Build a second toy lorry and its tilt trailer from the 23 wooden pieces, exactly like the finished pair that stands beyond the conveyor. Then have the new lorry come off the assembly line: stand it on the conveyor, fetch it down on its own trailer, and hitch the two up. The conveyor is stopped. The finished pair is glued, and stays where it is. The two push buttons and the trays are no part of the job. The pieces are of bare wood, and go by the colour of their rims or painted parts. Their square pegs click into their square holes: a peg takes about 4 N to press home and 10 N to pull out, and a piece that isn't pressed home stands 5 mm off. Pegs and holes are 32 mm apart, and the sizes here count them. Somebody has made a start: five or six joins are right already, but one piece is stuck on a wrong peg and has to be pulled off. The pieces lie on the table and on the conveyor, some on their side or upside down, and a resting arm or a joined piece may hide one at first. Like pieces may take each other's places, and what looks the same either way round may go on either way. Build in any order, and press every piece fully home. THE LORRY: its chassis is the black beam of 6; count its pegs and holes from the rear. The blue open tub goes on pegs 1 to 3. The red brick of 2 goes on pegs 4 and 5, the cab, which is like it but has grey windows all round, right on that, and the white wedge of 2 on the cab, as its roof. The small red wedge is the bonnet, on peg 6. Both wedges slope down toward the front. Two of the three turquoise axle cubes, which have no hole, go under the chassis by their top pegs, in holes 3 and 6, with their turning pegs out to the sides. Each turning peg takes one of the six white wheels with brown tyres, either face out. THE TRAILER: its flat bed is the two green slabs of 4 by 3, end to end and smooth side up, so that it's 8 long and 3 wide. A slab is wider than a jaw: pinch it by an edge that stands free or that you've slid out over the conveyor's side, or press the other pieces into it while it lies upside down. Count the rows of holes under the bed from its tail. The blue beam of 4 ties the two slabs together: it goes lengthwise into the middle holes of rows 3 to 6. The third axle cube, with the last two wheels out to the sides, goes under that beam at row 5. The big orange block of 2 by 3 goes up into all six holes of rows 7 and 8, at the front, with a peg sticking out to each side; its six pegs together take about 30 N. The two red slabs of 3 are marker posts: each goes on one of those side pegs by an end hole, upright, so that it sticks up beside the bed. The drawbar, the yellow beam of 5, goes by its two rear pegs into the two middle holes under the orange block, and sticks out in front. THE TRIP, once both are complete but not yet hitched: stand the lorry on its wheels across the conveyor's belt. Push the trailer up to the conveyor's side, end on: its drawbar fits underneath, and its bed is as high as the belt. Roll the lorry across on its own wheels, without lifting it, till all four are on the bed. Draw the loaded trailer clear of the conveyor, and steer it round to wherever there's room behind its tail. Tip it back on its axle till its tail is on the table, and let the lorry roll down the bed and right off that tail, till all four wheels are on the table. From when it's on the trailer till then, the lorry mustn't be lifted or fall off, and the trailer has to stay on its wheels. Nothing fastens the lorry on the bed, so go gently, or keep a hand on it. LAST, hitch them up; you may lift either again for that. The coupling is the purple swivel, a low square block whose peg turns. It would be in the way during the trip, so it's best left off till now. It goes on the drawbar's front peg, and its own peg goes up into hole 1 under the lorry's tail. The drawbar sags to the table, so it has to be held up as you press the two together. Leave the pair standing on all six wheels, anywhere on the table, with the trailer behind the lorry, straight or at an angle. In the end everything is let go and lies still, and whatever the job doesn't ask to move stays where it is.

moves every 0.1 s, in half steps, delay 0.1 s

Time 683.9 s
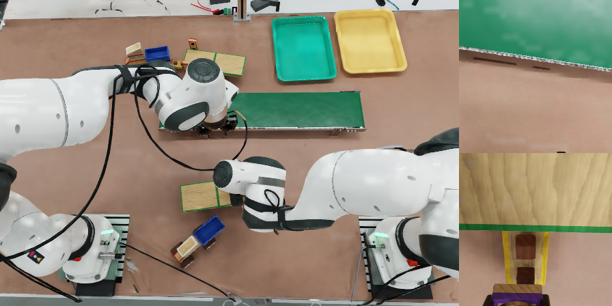C572 R531745298546588507485500599031e581603265 L481715337500600500599500516053e394591278

R498512510
R496512510
R496510510
R496508508
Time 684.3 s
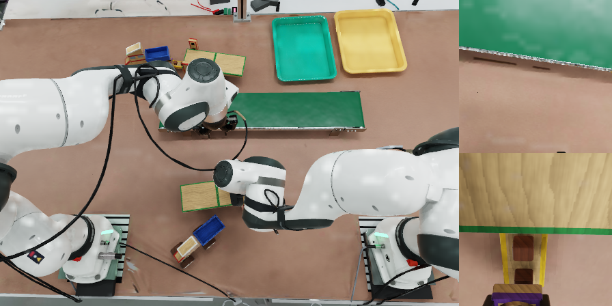C572 R531746298546588507485499599031e581603265 L481715337500600500599500516053e394591278

R494504506
R492500502
R494498500
R496498498
